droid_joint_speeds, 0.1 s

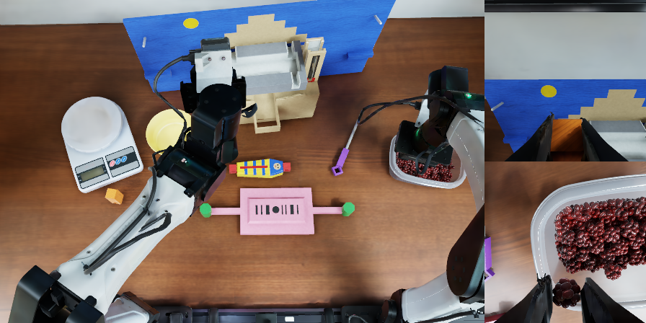R joints -10 100 74 -59 1 9, 334 -305 101, 10 -4 -99, -30 -95 1, 19. L joints -33 84 61 11 -38 -6, 432 96 314, 98 11 -17, 11 -99 0, 22. Camera 29 38 895, 35 1 -94, -1 -100 -1

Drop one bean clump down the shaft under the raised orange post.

[-0.03, 0.00, -0.01, 0.02, -0.05, -0.04, 0.87, 0.00, 0.00, 0.00, 0.00, 0.00, 0.00, 1.00]
